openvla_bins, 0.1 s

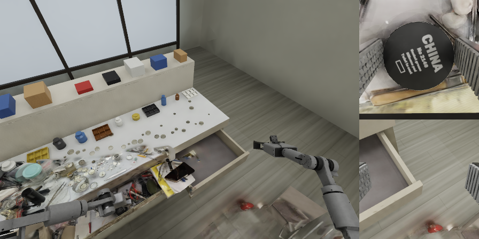R 438 122 900, 1 -7 100, 100 -2 -1, 81. L -321 484 936, -6 60 80, 93 -25 26, 65. Base. Camera 858, 1 -69 -72

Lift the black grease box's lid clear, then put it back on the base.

128 128 128 128 128 128 255 128 128 128 128 128 128 191 128 128 128
